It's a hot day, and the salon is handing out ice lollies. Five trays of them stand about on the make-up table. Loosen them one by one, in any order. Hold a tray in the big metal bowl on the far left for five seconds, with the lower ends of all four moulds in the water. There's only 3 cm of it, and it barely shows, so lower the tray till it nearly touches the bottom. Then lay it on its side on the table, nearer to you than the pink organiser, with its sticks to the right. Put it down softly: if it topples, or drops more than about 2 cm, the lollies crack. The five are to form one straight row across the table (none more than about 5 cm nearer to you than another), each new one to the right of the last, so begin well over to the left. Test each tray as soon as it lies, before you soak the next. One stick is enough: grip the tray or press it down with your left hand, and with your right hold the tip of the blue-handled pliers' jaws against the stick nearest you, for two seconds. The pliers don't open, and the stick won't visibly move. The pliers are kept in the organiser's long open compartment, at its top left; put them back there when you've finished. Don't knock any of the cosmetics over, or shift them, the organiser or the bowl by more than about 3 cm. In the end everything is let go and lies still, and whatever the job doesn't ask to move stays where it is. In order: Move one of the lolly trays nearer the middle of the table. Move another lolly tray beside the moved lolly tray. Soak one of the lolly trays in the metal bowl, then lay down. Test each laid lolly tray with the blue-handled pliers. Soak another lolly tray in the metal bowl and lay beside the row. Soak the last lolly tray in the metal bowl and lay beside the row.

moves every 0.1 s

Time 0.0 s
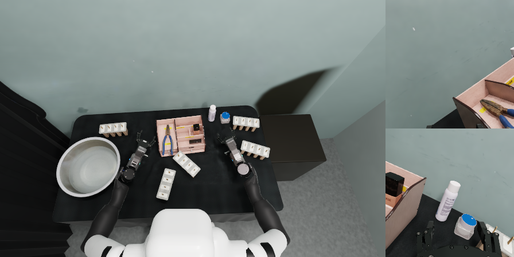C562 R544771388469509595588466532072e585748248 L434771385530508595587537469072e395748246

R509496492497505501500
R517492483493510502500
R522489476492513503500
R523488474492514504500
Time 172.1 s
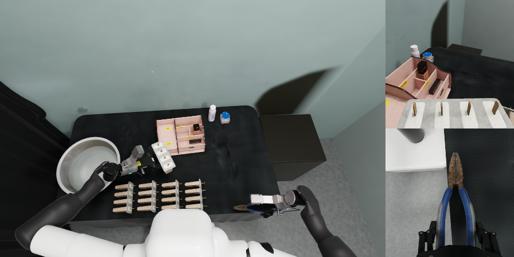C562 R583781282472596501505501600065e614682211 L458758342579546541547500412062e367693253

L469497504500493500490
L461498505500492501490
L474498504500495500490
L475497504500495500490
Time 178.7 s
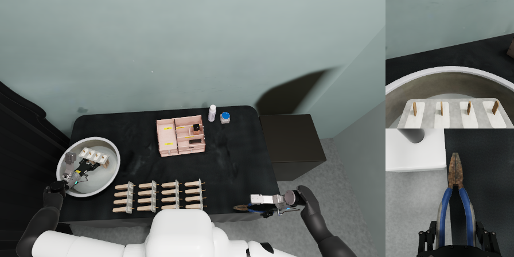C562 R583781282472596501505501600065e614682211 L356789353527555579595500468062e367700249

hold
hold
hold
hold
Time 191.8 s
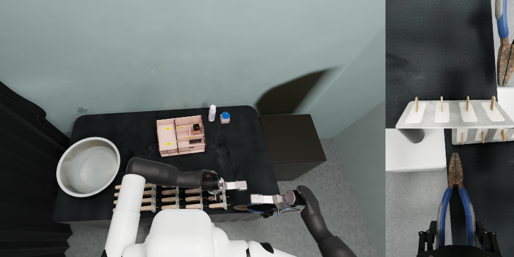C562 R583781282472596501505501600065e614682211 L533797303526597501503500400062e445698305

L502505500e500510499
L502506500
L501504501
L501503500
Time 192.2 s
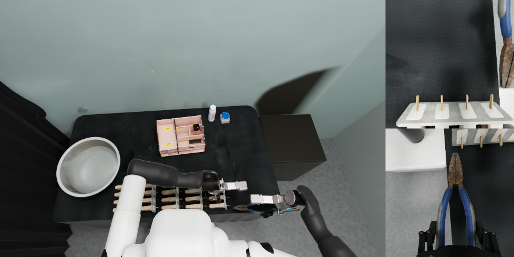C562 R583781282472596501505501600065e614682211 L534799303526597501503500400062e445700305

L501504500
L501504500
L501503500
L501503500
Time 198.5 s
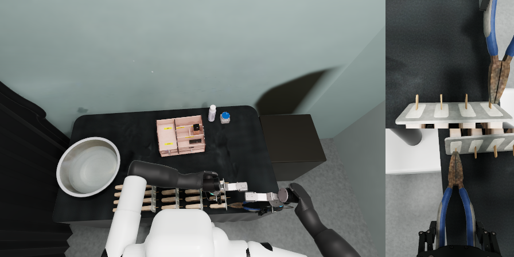C562 R578785286472596501505501600065e616682217 L535800302526596501502501400072e444703305

hold
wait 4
R505492500 L497487500
R509484499 L494475500
R496470508501506501490 L484467502
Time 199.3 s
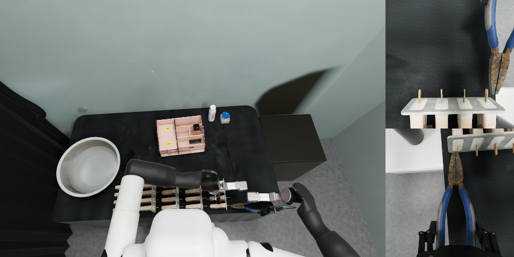C562 R580781285472596500507502600065e615682215 L532794302526597501502500400072e441700305

R481459516501511502490 L475466503500499499500
R475462519502510503490 L468475505500497499500
R476471518502509502490 L467485505500497499500
R476475516501509502490e502499507 L465490504500497499500e469477496
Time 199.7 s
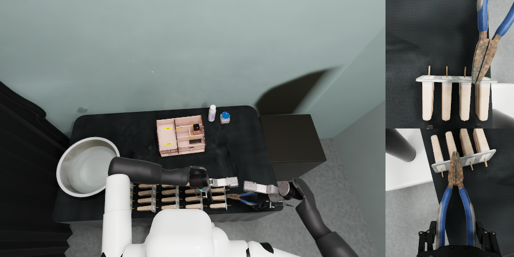C562 R571767291469595506523502597065e615683214 L520786304528596501506500400072e427693305

R483483511502505502490e501497506 L478493503e483477497
R482490511501505501490 L476493505501499501500
R475490515500509502490 L470492503500498500500
R467487520502509502490 L464491505500497499500
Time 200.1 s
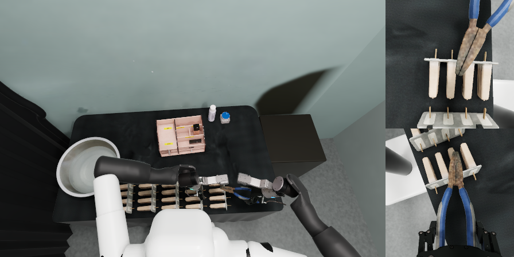C562 R562763297468594510535501594065e616684218 L509783306528596503508500400072e418686303

R479491513502505501490 L477494503
R478494512501504502490 L477494503500498500500e481486491
R473496517501508502490 L471492502500498499500e475483487
R466497519502508502490 L464490505501497499500
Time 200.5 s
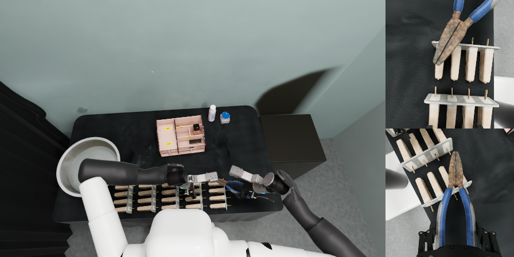C562 R552761303467593516545501589065e618686226 L498780307529596503511500401072e407681299

R478498511501504501490 L477493503
R478498511501504501490 L478494503500498500500
R472499517501508502490 L471492503500498499500
R466499518501507502490 L465491505500497499500
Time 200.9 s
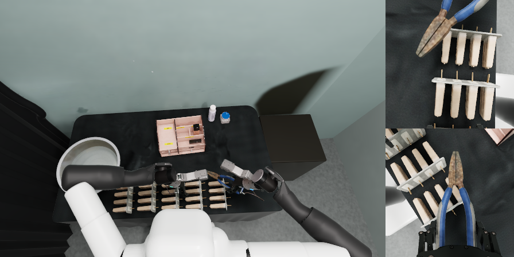C562 R542761309467592520554501584065e618689237 L487777309530595504514500401072e397678292

R478499512501504501490 L477494503
R479499512501504501490 L478493503500497500500
R473499517501508502490 L471491503500497499500
R467498519502508502490 L465490505500497499500
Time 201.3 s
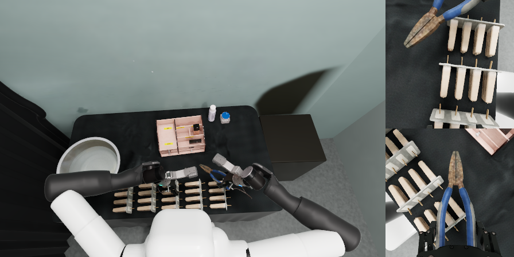C562 R532761315468591525563501578065e616692250 L476774310531595505517500402072e388675284

R479499512501504501490 L477494503
R477499512501504501490 L478494504501498500500
R472499518502508502490 L471492503500498499500
R465498519502508502490 L465490505500496499500
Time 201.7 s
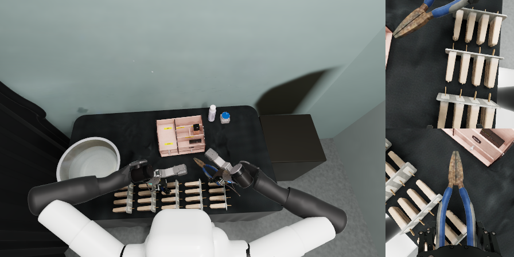C562 R522761321469590530570501571065e612694262 L465771312532595506520500402072e380674274

R478499512501505501490 L478493504500497499500
R477499512501504501490 L479493503500498499500e485506477
R473499517502508502490 L471492504501497499500e482509470
R465498519502508502490 L466490505501496499500
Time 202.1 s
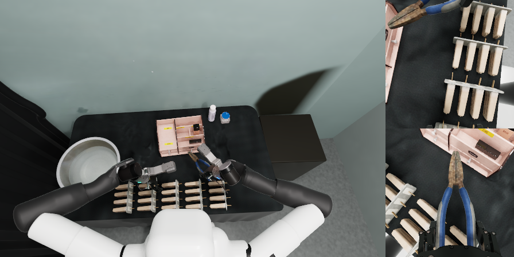C562 R513761327471589535577501563065e605697273 L454768313532594508523500403072e373675264

R478498511501505501490 L479493503
R477498513502505501490 L478493504500497499500
R473499517502508501490 L471492504500497499500
R465498518502508502490 L465490507501496499500e488516468
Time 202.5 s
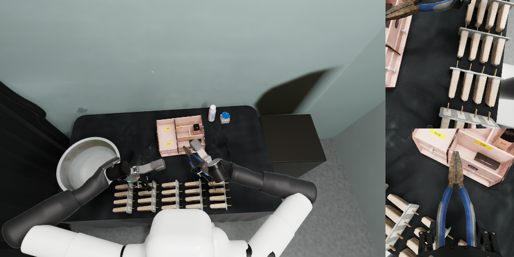C562 R503761333474588539584501555065e597699284 L443765315533594509526500403072e369678254

R477498512502505501490 L478493505e492514479
R478498512502505501490 L479494504500497498500
R472498517502508501490 L471492503500497499500
R465498518502508501490 L465490507500496499500
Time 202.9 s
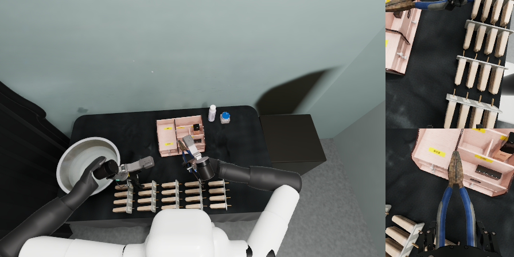C562 R493761340477587544589500545065e586700292 L432762316534594510529499404072e366682245

R477498511501504501490 L479493504
R478498512501505501490e476493514 L477493505501497499500
R473498518502508501490e467492518 L471492504
R465496520503508501490 L465490506501496499500
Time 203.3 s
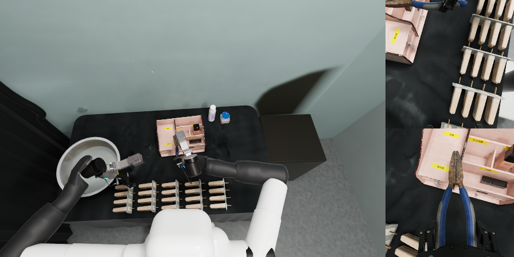C562 R483761346481586548593501536065e574699299 L421759318534593511532499405072e365685239

R478498512502505500490 L478493505501497499500
R478499512502506500490 L492496504
R472500517502509501490e463495511
R465500518502509501490e456494510
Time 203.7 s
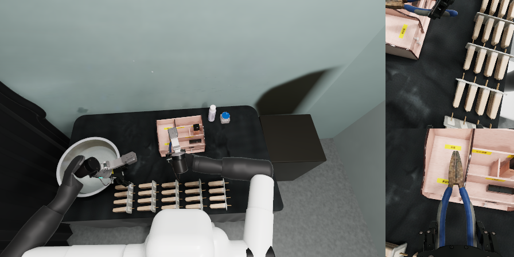C562 R473761352486585551597501525065e561700303 L417758319535593512534500406072e365687236

R479498512502505500490
R481505511502507500490
R477513515503511500490
R472516512503510501490
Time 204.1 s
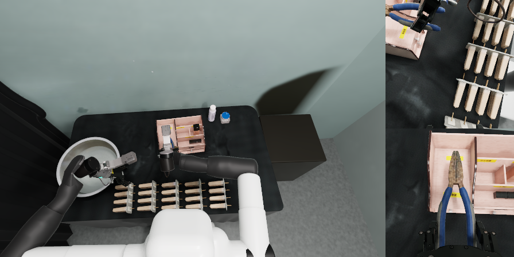C562 R464764357492583556599501513065e548701305 L417758319535593512534500406072e365687236

R484524511502508501490
R495529511502507500490
R500526508501505499490
R497517510
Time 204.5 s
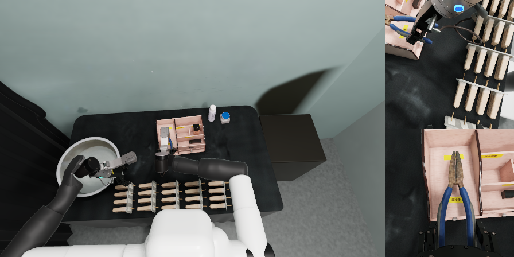C562 R462774362497581558600500504065e540706304 L417758319535593512534500406072e365687236

R497512514
R498509514
R498508511
R498504506
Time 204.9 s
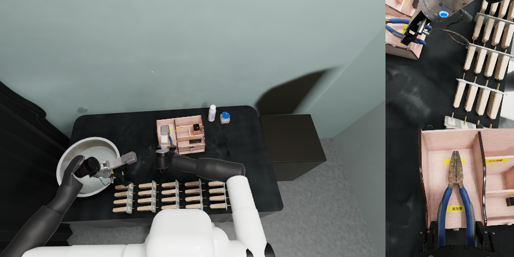C562 R462778366498581558600500504065e537707303 L417758319535593512534500406072e365687236

R498503504
R497504504
R498505505
R498505505
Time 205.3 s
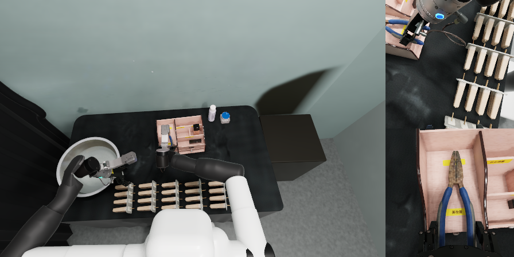C562 R462780368498581558600500504065e537708303 L417758319535593512534500406072e365687236

R498505505
R498505504
R498502503
R498500501
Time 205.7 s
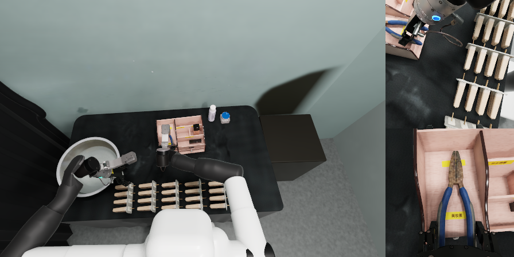C562 R462782370498581558600500504065e536709303 L417758319535593512534500406072e365687236

R497499500
R497499500
R497499500
R498499500
hold
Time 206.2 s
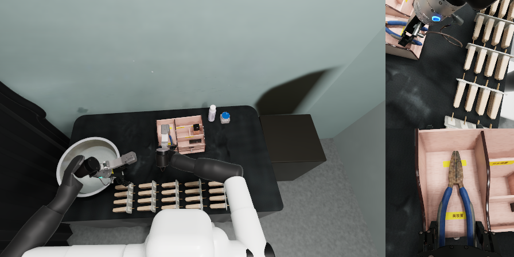C562 R462782370497581558600500504065e535709302 L417758319535593512534500406072e365687236

hold
R499501500
R499503500
R500505500
R501505500
R500505500
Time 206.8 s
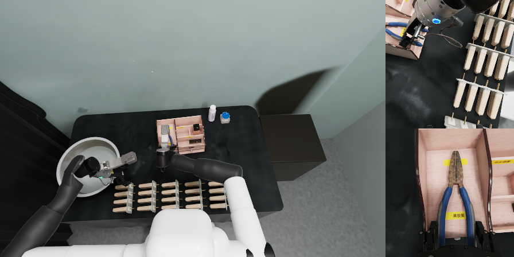C562 R461783370497581558600500504065e535709302 L417758319535593512534500406072e365687236

R500505500
R500506499
R501507499
R500500500
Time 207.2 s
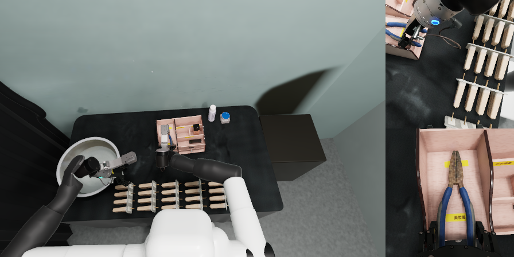C562 R461783371497581559600500504065e534710302 L417758319535593512534500406072e365687236

R500500500500500500490
hold
hold
R500501500500500500514
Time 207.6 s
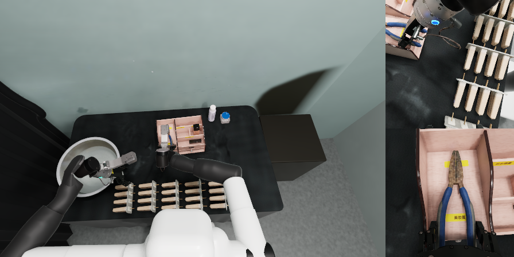C562 R461783371497581559600500504065e534709302 L417758319535593512534500406072e365687236

R500501500500500500509
R500501500500500500507
hold
hold
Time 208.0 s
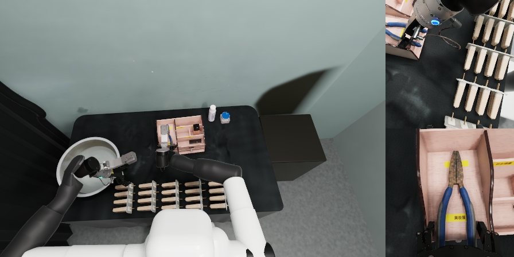C562 R461783371497581559600500504072e535709302 L417758319535593512534500406072e365687236

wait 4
R501492493
R501484488
R501468484
R501458482
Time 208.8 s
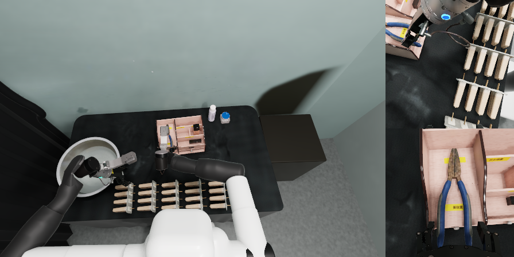C562 R462778366498581559600500504072e537707303 L417758319535593512534500406072e365687236

R500449481
R500445481
R500464490
R500484500
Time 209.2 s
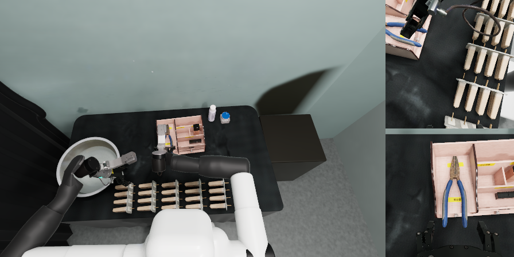C562 R461760358497581559600501505072e541698305 L417758319535593512534500406072e365687236

R502498501
R502499501
R502499501
R502498501
R501499501
hold
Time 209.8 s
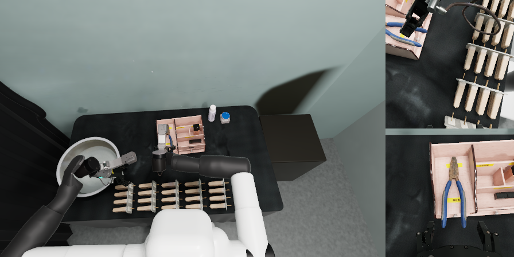C562 R461760358497581559600501504072e541698305 L417758319535593512534500406072e365687236

hold
hold
hold
hold
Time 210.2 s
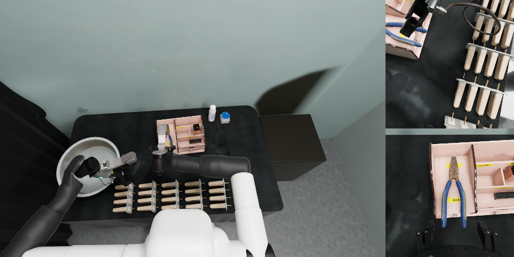C562 R461760358497581559600500504072e541698305 L417758319535593512534500406072e365687236

hold
hold
hold
hold
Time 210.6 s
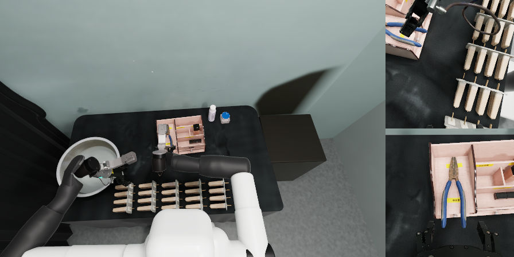C562 R462760359497581559600500504072e541698305 L417758319535593512534500406072e365687236

hold
hold
hold
hold
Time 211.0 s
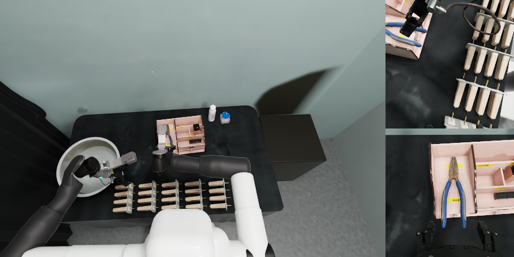C562 R462760359497581559600500504072e541698305 L417758319535593512534500406072e365687236

done
